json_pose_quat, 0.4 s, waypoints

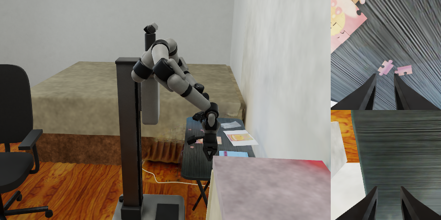R 346 -364 81, 1 0 -100, 5 100 0, 28. L 359 120 35, -1 0 -100, -73 68 0, 22. Base. Camera 209 -1732 822, -5 94 -34, 100 6 0
{"right": {"position": [0.346, -0.364, 0.081], "rotation": [0.006, 0.025, 1.000, 0.002], "gripper": 0.028}, "left": {"position": [0.359, 0.120, 0.035], "rotation": [0.003, 0.400, -0.917, 0.000], "gripper": 0.022}, "base": [0.000, 0.000, 0.000]}

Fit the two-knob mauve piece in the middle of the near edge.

{"right": {"gripper": 0.027}, "left": {"position": [0.364, 0.127, 0.035], "rotation": [-0.003, 0.132, -0.991, -0.005]}}
